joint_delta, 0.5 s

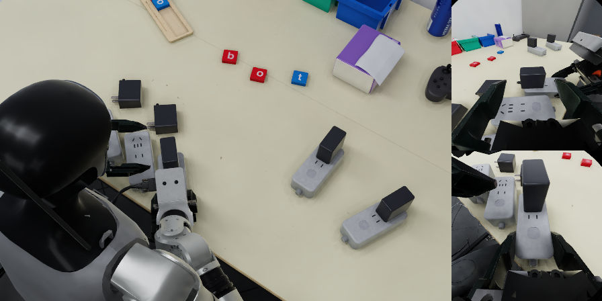R joints -15 -33 52 -38 45 45 -36, 209 11 20, 62 53 -59, 65 -76 1, 50. L joints 17 21 6 -35 -13 18 -46, 231 94 86, 66 -72 -21, -74 -67 -2, 81. Camera -134 -335 966, 43 29 -85, 56 -83 0

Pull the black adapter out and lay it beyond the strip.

R504497502503509512497489 L506498490504498493496501
